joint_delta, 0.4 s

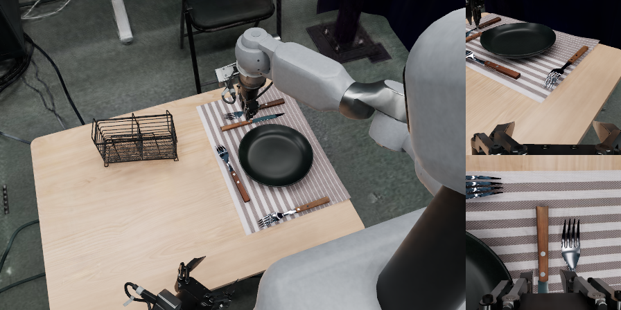R joints 4 81 -35 41 -28 -30 -75, 668 -82 48, 14 0 -99, 99 -3 14, 29. L joints 116 -53 -43 -128 -12 7 40, 243 139 100, 48 -69 -54, -82 -57 0, 88. Camera -46 204 1036, 51 -17 -84, -33 -94 -1

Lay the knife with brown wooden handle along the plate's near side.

R497510500480501505512501
